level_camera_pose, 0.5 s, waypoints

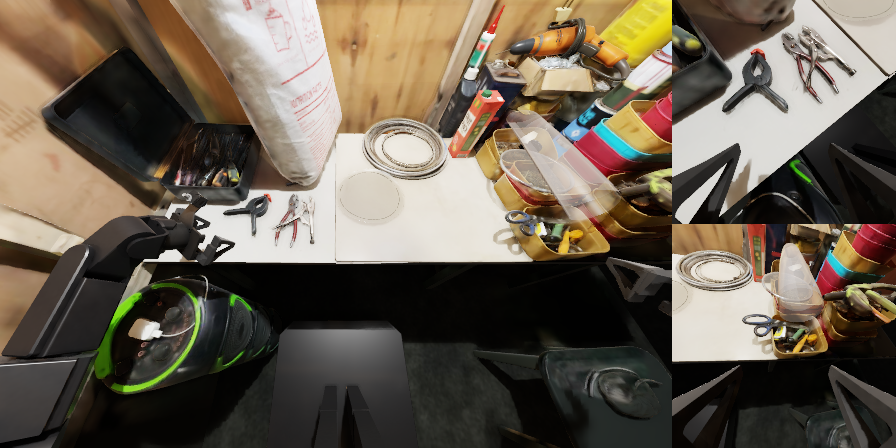R 574 350 119, 17 56 81, 98 -19 -7, 99. L -304 463 235, 34 82 45, 81 -1 -59, 99. Base. Camera 576, 0 87 50, 100 0 0
R643587280517556581598481493099 L424616309534582545581499441099 B500500500

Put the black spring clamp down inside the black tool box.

B525501499
